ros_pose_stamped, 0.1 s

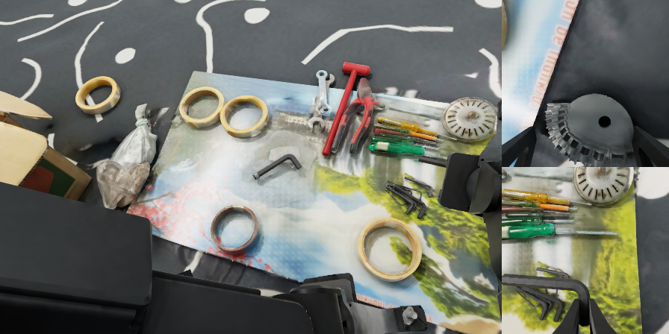R 543 -232 97, 54 2 -84, 5 -100 1, 8. L 314 -119 11, 15 -23 -96, -91 -41 -4, 75. Camera 271 -80 554, 40 29 -87, 34 -93 -15
right_pose: {position: {x: 0.5429, y: -0.2320, z: 0.0971}, orientation: {x: -0.959, y: -0.026, z: -0.282, w: 0.002}}
right_gripper: {position: 0.0079}
left_pose: {position: {x: 0.3137, y: -0.1187, z: 0.0108}, orientation: {x: 0.830, y: -0.541, z: 0.125, w: 0.057}}
left_gripper: {position: 0.0747}

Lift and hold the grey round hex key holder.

right_pose: {position: {x: 0.5431, y: -0.2321, z: 0.0971}, orientation: {x: -0.959, y: -0.026, z: -0.282, w: 0.002}}
right_gripper: {position: 0.0000}
left_pose: {position: {x: 0.3131, y: -0.1225, z: 0.0065}, orientation: {x: 0.827, y: -0.544, z: 0.126, w: 0.062}}
left_gripper: {position: 0.0722}
